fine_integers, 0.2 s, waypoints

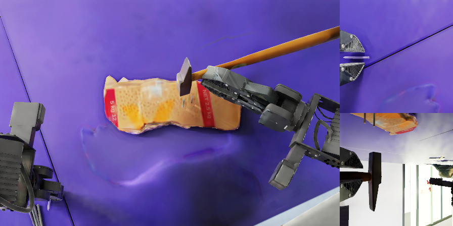R 392 -131 164, 77 64 0, 0 0 100, 21. L 348 224 15, 0 -1 -100, -44 -90 1, 21. Camera 152 52 847, 29 -13 -95, -40 -92 0
39219,-13075,16414,7943,17016,16992,2086,34812,22429,1509,30536,-7082,-44,2117

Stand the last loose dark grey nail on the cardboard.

39211,-13069,16403,7949,17009,17000,0,34718,22468,1306,30531,-7105,-92,2094
